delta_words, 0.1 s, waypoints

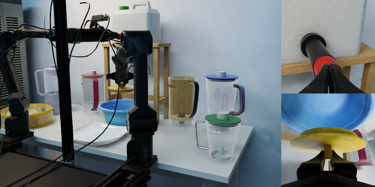R -93 212 1388, -5 61 79, -100 -1 -5, 12. L -119 -22 1372, 73 -1 68, 68 0 -73, 0. Camera 421, 0 18 98, 100 1 0

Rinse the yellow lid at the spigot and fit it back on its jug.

R right 6 up 8 away 4 tipaway 1 cw 1 close 12 L right 8 down 6 away 8 tipleft 1
